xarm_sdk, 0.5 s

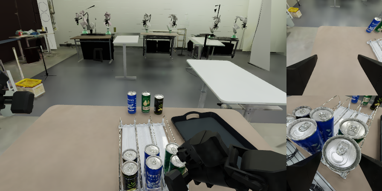R 256 -108 107, 60 44 -66, 61 -80 2, 72. L 348 412 273, 76 1 -65, 1 -100 0, 86. Camera -91 12 552, 88 -1 -47, 0 -100 2
right.set_servo_cartesian([256.0, -108.2, 106.9, 178.6, -48.4, 38.3])
right.set_gripper_position(714)
left.set_servo_cartesian([347.8, 412.2, 273.4, 179.6, -49.7, 1.1])
left.set_gripper_position(850)

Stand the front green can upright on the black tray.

right.set_servo_cartesian([255.4, -107.5, 106.9, 178.9, -48.4, 38.3])
right.set_gripper_position(49)
left.set_servo_cartesian([347.8, 412.2, 273.6, 179.6, -49.8, 1.1])
